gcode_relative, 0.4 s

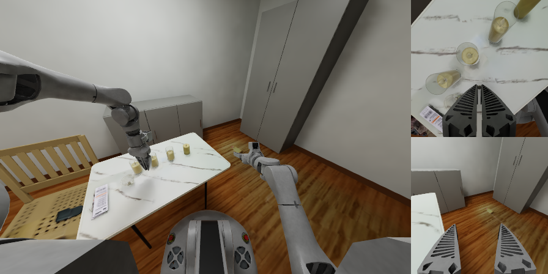R 487 -243 72, 86 -2 -51, -1 -100 2, 119. L 349 361 81, 0 1 -100, -19 -98 -1, 9. Base. Camera -117 24 601, 84 0 -55, 0 -100 0

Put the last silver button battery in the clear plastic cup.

T1 G91 G1 X0.0 Y0.0 Z0.0 A0.0 B0.0 C0.0 S118.9
T2 G91 G1 X-45.5 Y83.9 Z-5.5 A-0.1 B0.1 C0.5 S0.0
